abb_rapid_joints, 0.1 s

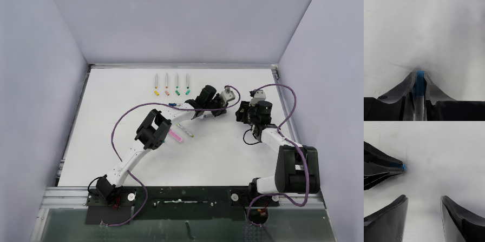R joints -3 81 36 13 -9 3, 381 -288 89, 84 13 -53, 6 -99 -15, 40. L joints -45 154 124 0 24 12, 442 -220 20, 28 -85 -46, -95 -31 1, 11. Camera -164 13 954, 50 -1 -87, 0 -100 1
T_ROB_R: MoveAbsJ [-2.8,81.1,35.8,13.0,-9.0,3.3], vmax, fine, tool0;
T_ROB_R: g_MoveTo 39.7;
T_ROB_L: MoveAbsJ [-44.9,154.1,123.7,0.4,24.2,12.1], vmax, fine, tool0;
T_ROB_L: g_MoveTo 11.0;

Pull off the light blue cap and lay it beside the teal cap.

T_ROB_R: g_MoveTo 39.6;
T_ROB_L: MoveAbsJ [-44.8,149.5,124.2,-5.1,23.7,11.9], vmax, fine, tool0;
T_ROB_L: g_MoveTo 0.0;
